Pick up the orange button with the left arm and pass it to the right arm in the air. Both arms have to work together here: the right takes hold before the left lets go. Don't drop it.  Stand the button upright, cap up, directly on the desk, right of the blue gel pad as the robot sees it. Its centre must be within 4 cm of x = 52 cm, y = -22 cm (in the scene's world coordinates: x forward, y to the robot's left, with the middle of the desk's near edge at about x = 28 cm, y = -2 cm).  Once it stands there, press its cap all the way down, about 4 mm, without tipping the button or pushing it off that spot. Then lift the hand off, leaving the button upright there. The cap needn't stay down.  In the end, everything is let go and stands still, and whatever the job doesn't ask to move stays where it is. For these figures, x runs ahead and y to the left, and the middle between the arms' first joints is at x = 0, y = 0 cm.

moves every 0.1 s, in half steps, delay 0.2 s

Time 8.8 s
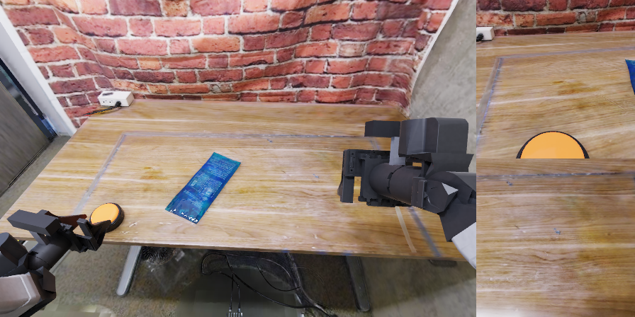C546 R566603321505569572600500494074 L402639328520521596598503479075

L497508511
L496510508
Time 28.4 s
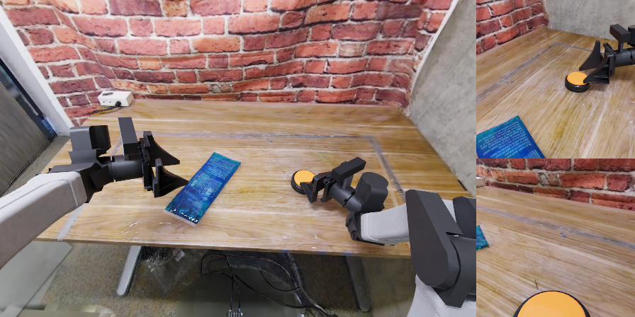C546 R559645364454517587588500547074 L464608344586527543544501410074

R504454492489500493500
R503456497489500493500
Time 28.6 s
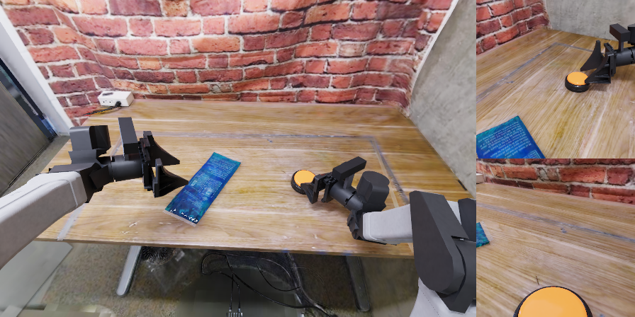C546 R560644363454521586589501546074 L464608344586527543544501410074

R503458497489500491500
R503458497486498490500
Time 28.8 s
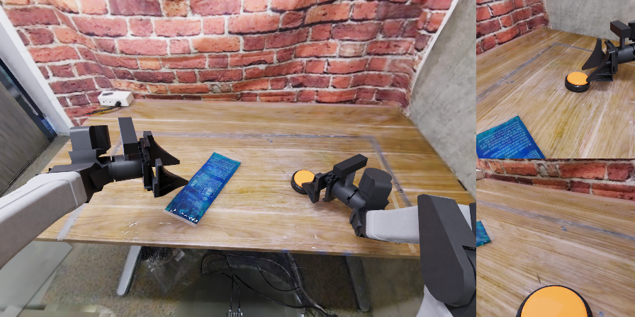C546 R560643362455524586589502546074 L464608344586527543544501410074

R502460499491498490500
R501462502496498493500
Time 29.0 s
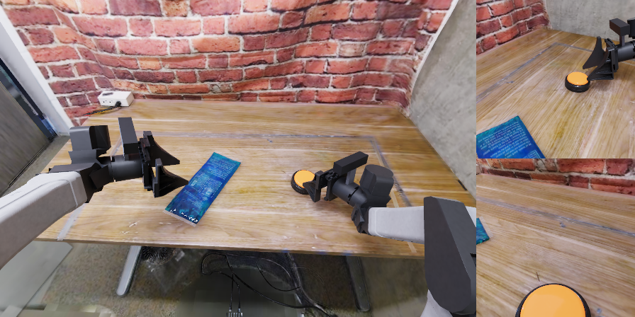C546 R561642361456529585589503545074 L464608344586527543544501410074

R498470501
R496470501
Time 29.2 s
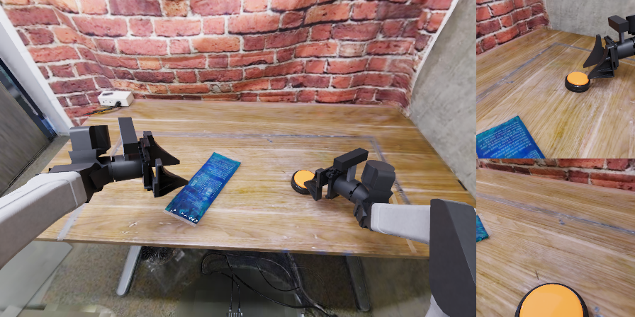C546 R561641361456532584589503545074 L464608344586527543544501410074

R495466504505498496500
R496462506507498496500
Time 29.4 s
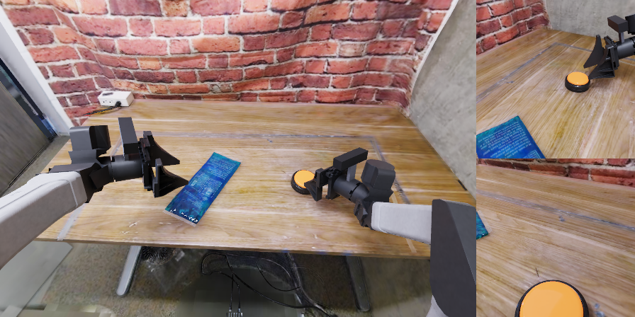C546 R561642361457534584589503545074 L464608344586527543544501410074

R496462508507498496500
R496468508508498498500
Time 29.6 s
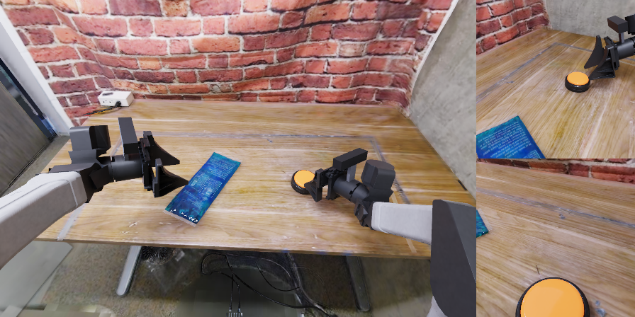C546 R562642360457534583589503545074 L464608344586527543544501410074

R497484505
hold
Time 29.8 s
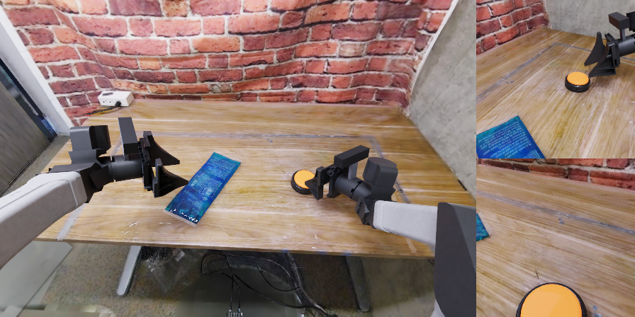C546 R562638361457533584589501545074 L464608344586527543544501410074

R499508498
R499508498
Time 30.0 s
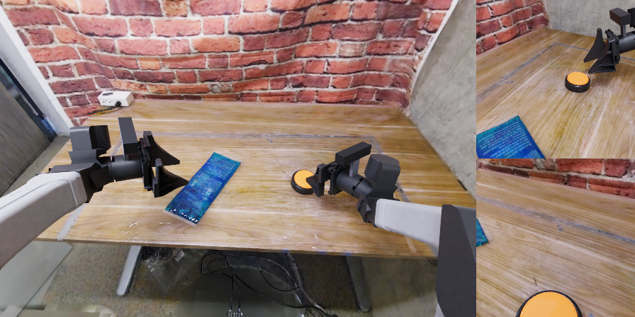C546 R562636362457532585589500545074 L464608344586527543544501410074

R497508499
R497508499
R499508498
R499508498
R497506499
R497506499
R497506499
R483506512496500499460
R468506525491500497460
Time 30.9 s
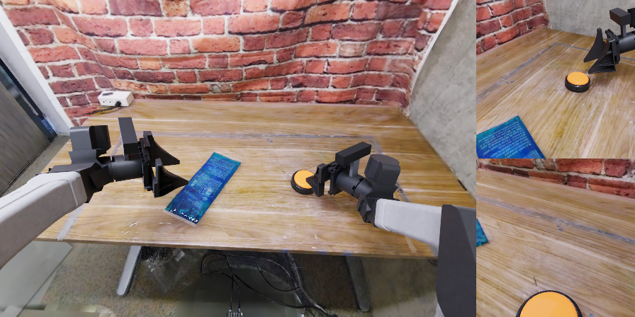C546 R562636362457532585589500545074 L464608344586527543544501410074

R469512529491500497460
R481516525493502498462
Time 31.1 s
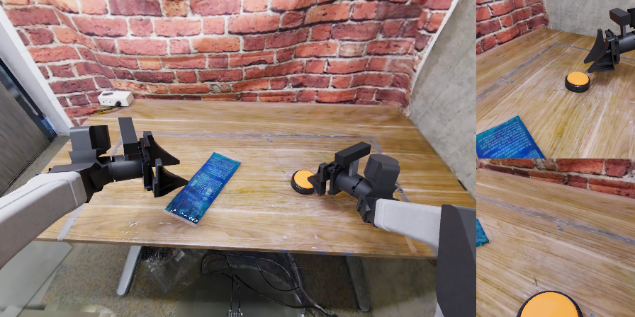C546 R561636362457532584589500546049 L464608344586527543544501410074

R500528513493504498484
R508538506494506500500
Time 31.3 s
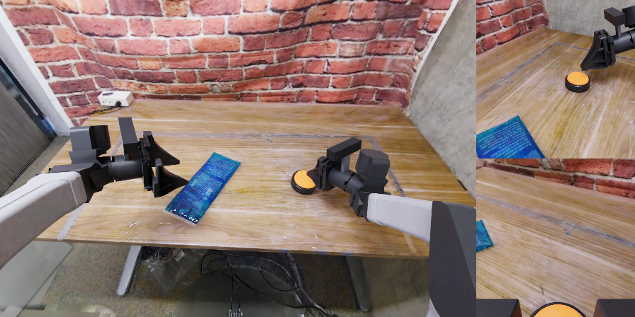C546 R556636365455533583588499548008 L464608344586527543544501410074

R511538507496504499500
R509534508
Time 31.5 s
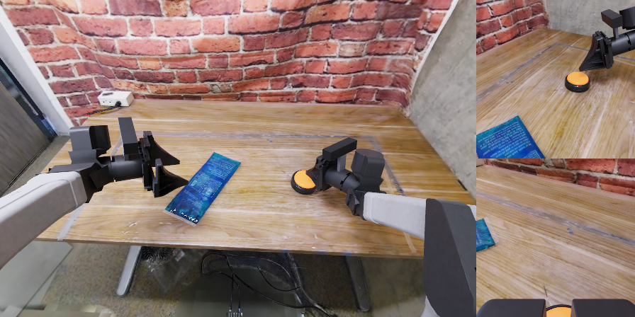C546 R556638365455534582588500548000 L464608344586527543544501410074

R508530504497504499500
R507526502
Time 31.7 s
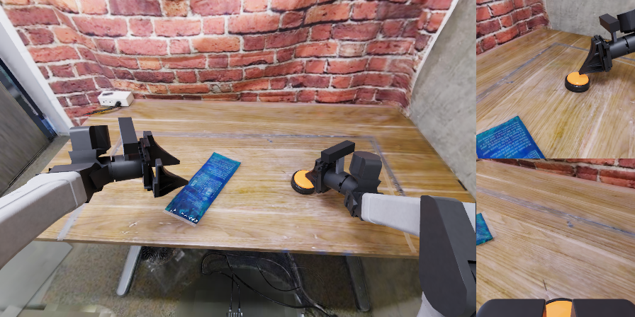C546 R556641365455536582588501548000 L464608344586527543544501410074

R506522500497504499500
R506526498496504499500
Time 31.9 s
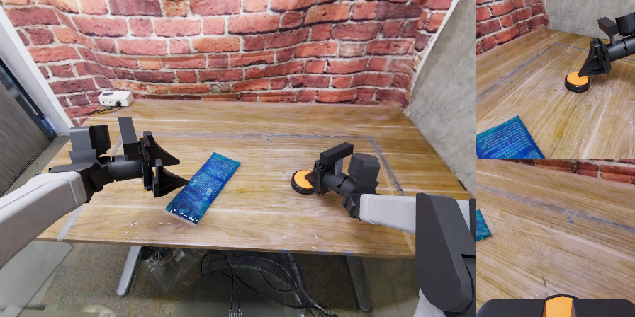C546 R556643365455536582588501547000 L464608344586527543544501410074

R504530494494504500500
R504532492492504501500
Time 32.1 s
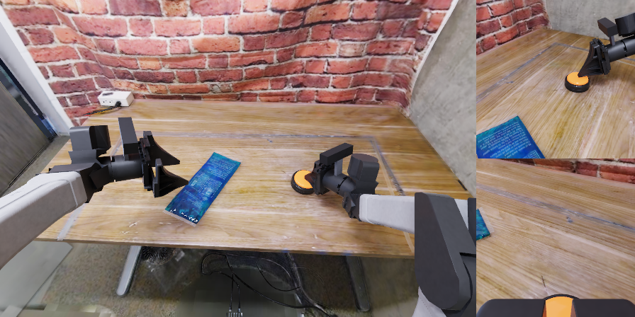C546 R556644365456536582588501547000 L464608344586527543544501410074

R505534488490504501500
R504534486488504502500
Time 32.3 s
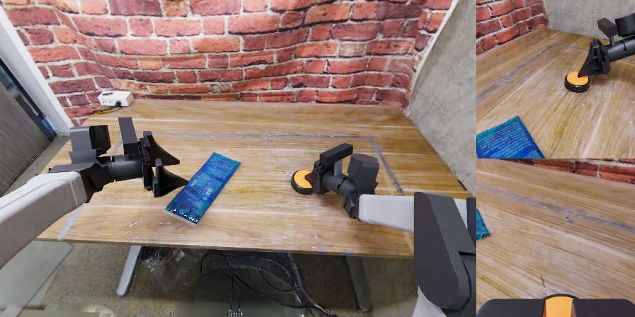C546 R556644366456536582588501547000 L464608344586527543544501410074

R504534486488504502500
R502534487488504502500
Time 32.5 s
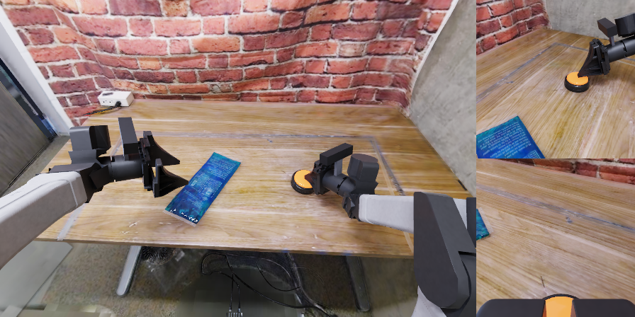C546 R556644366456536582588501547000 L464608344586527543544501410074

R504534486490504501500
R504534486490504501500
R502534487490502501500
R502532487488502502500
R503526489490502501500
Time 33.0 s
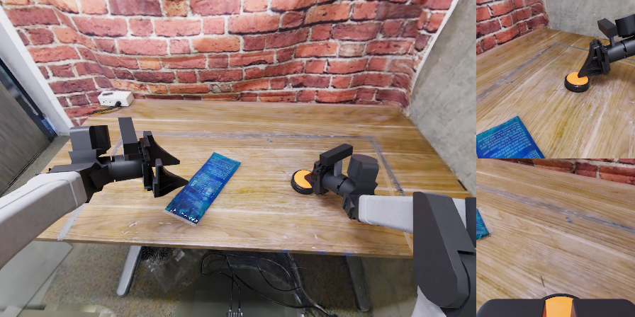C546 R556644366456536582588501547000 L464608344586527543544501410074

R503524489490502501500
R503524489490502501500
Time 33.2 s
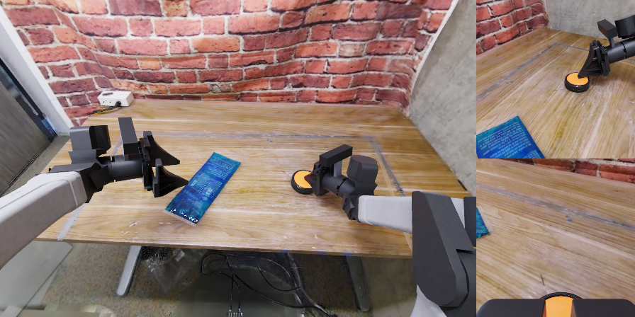C546 R556645366456536582588501547000 L464608344586527543544501410074

R501524489490502501500
R501524489490502501500
R501524489490502501500
R501522489490502501500
R501522489490502501500
R501522489490502501500
R501522489490502501500
R501522489490502501500
R501522489490502501500
R502498506504502499500
R503474522516502497500
R502446527518500496500
R504420530520500496500
R507390517520500496500
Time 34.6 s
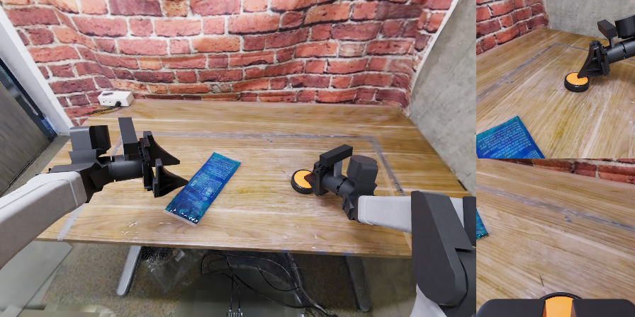C546 R556645366456535583588501547000 L464608344586527543544501410074

R514360504522500495500
R524348482523500495500
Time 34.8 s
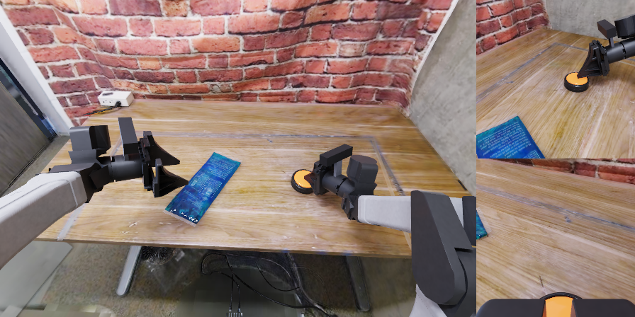C546 R556645366456536582589502547000 L464608344586527543544501410074

R522354491527498493500
R526362483532496494500
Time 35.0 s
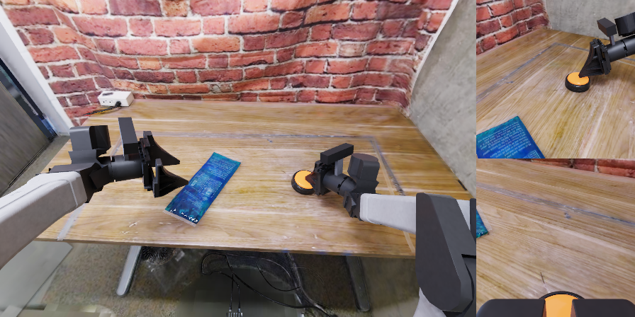C546 R557643364457539582589503545000 L464608344586527543544501410074

R519376481532494494500
R512386484532492494500
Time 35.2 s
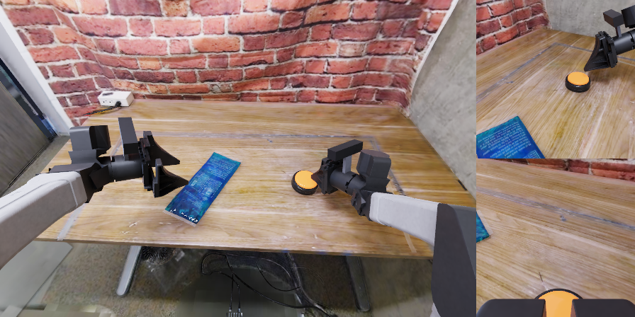C546 R560638361459539582590504543000 L464608344586527543544501410074

R511382488534490493540
R509380495537488492540
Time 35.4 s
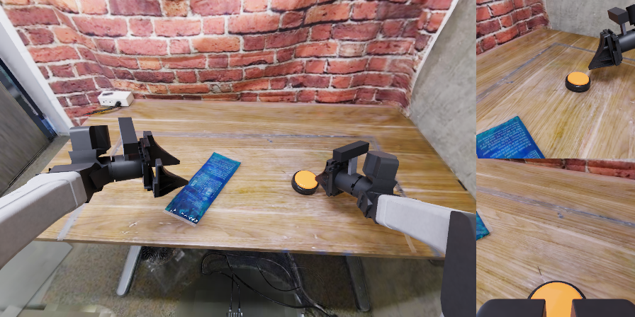C546 R562637358460541582591505542000 L464608344586527543544501410074

R511384494539488491540
R510386497539488491540
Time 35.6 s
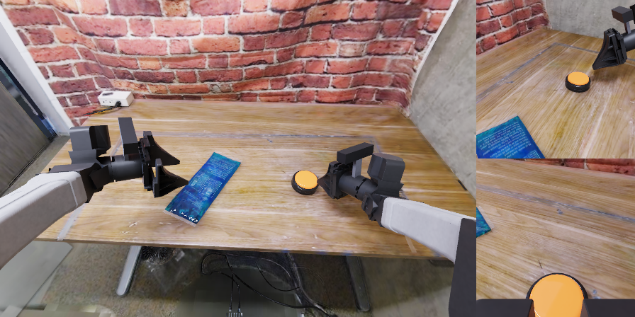C546 R563636355460542582591506541018 L464608344586527543544501410074

R507388502539488490527
R502388508539488490517
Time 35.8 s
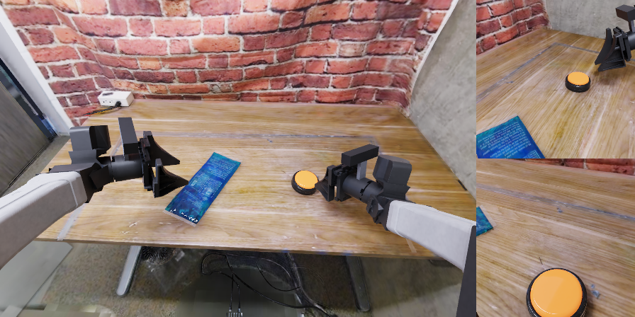C546 R564635352460542582591506541052 L464609344586527543544501410074

R503388510539488490500
R505388509539490491500
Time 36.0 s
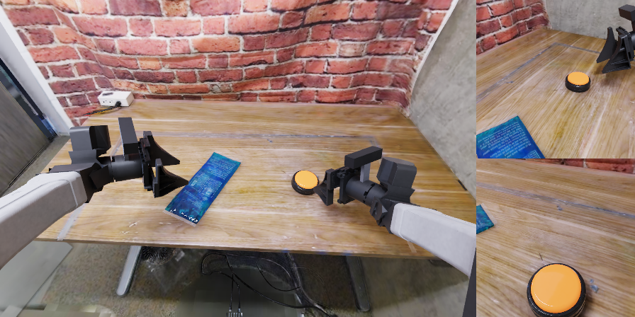C546 R565635351460542581591506541075 L464609344586527543544501410074

R507390508539490491500
R504390511539490491500
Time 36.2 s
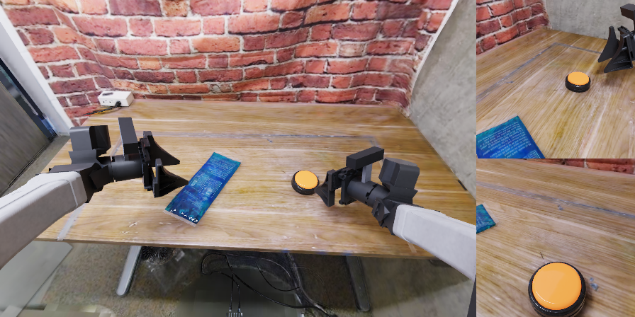C546 R566635349460542581591506542075 L464609344586527543544501410074

R499392517539490490500
R497392522541488489500
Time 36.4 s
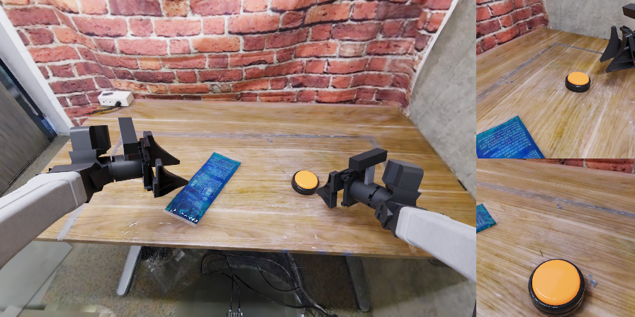C546 R567634348460542581591506541075 L464609344586527543544501410074

R497394524539488490500
R497394524539490490500
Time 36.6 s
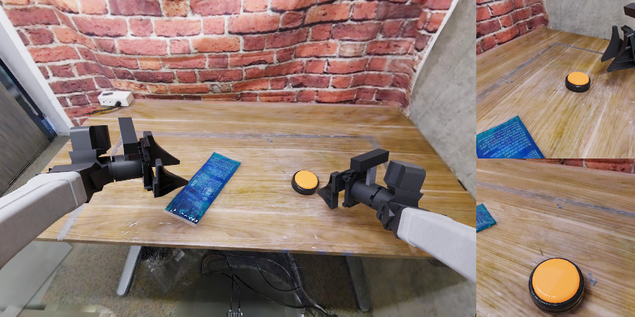C546 R567634347460542581591506541075 L464609344586527543544501410074

R498394526539490490500
R500400525537492490500
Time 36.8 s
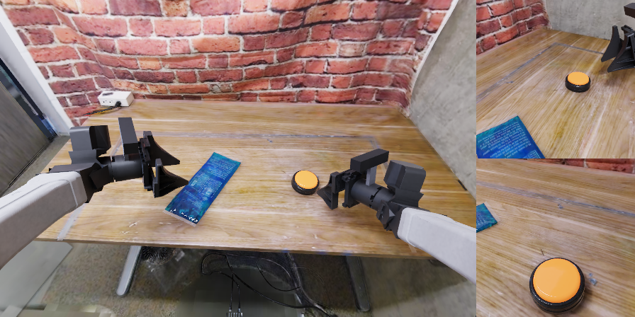C546 R566634347459542581590506542075 L464609344586527543544501410074

R502416525533494491500
R504438524525496494500
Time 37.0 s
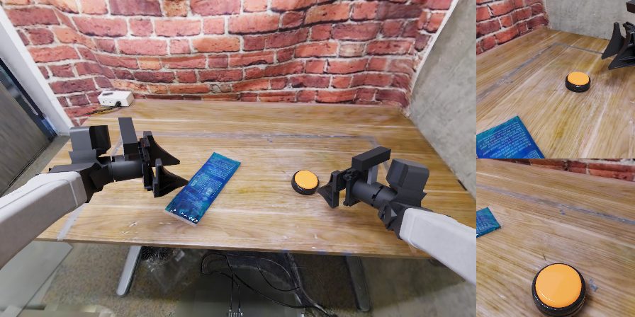C546 R566630347458539582590503544075 L464609344586527543544501410074

R505462522517500494500
R504480513510500497500
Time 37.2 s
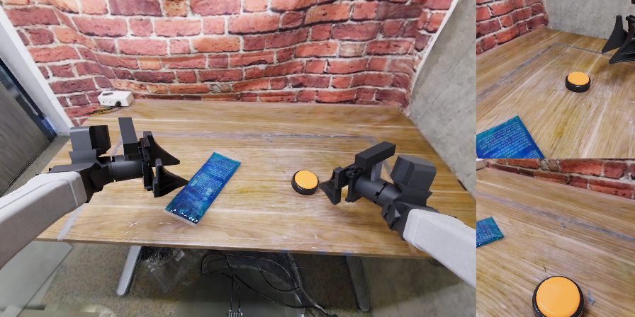C546 R566625349457534584589499546075 L464609344586527543544501410074

R502494506
hold
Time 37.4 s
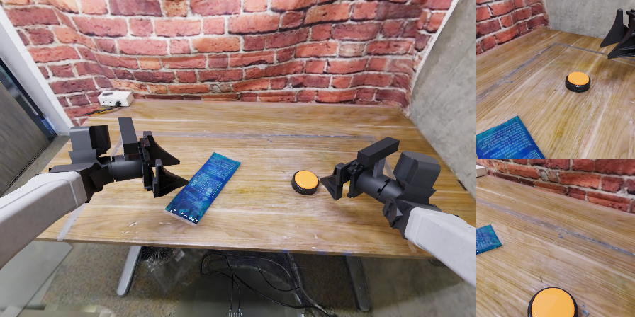C546 R566621350457530585589495546075 L464609344586527543544501410074

hold
hold
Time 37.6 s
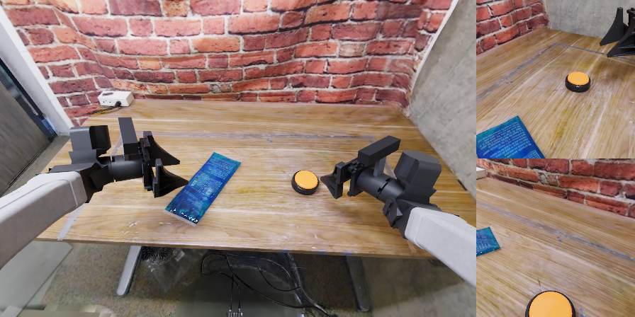C546 R566621351457529586588494546075 L464609344586527543544501410074

R502504499
R500504500
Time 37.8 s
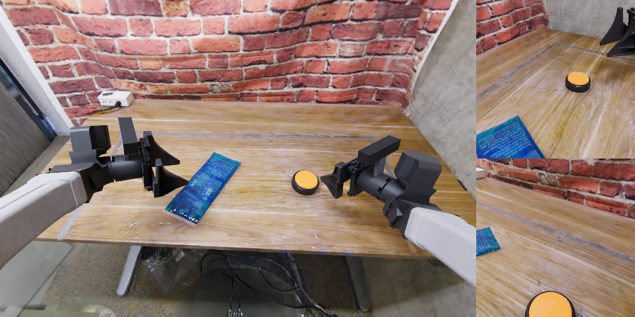C546 R566620351457529586588494546075 L464609344586527543544501410074

hold
hold
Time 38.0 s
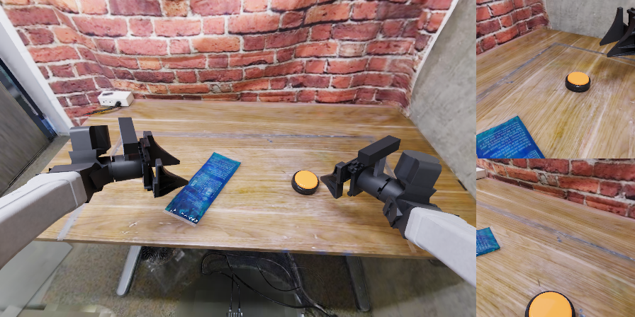C546 R566620351457529586588494546075 L464609344586527543544501410074

hold
hold
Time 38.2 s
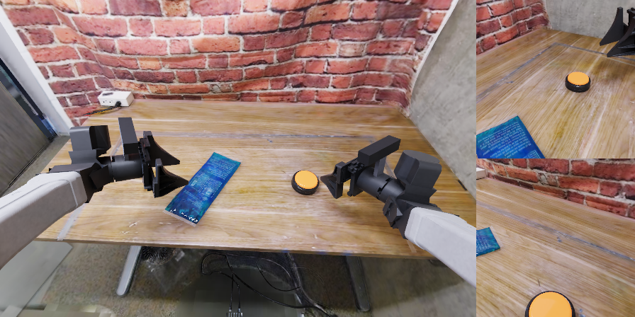C546 R566620351457529586588494546075 L464609344586527543544501410074

R500504500
R502504499
